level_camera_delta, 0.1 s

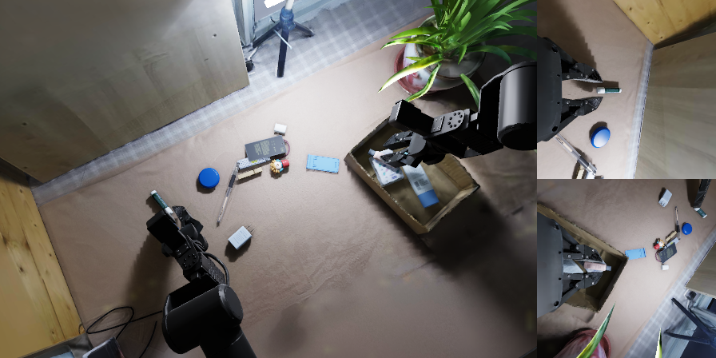R 282 911 262, -34 93 10, 33 2 94, 25. L -234 965 112, -46 70 54, 76 -1 65, 37. Camera 994, 0 98 21, 100 0 0

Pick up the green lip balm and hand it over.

R499478497501479503502 L494510511500500500497
